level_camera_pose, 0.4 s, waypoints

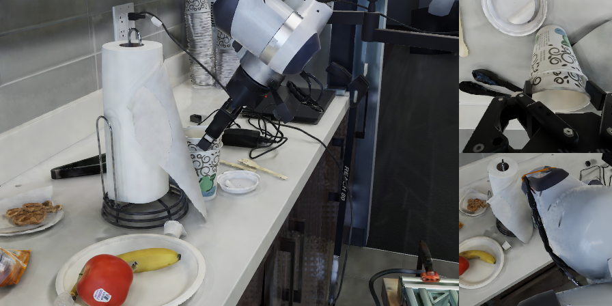R -42 380 1065, -55 82 15, -25 1 -97, 78. Camera 502, 0 36 93, 100 0 0
R490595516445582515475501403078

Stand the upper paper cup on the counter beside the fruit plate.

R487595517445582514476500403078
